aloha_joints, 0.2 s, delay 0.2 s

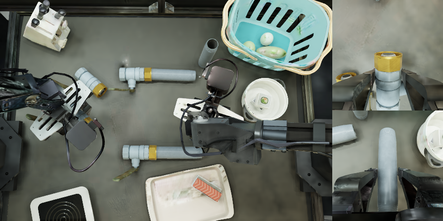R joints -6 16 16 -26 75 113, 121 -131 73, 37 -27 -89, -32 -93 15, 33. L joints 25 -8 43 -12 52 77, 93 204 70, -14 -14 -98, -74 68 1, 37. Camera 15 -5 734, 15 -2 -99, 1 -100 2
[0.429, -0.138, 0.749, -0.205, 0.908, 1.345, 0.57, -0.105, 0.282, 0.271, -0.453, 1.309, 1.969, 0.51]

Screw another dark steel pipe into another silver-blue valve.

[0.459, -0.207, 0.636, -0.217, 0.984, 1.235, 0.00, -0.240, 0.155, 0.231, -0.271, 1.304, 1.500, 0.00]
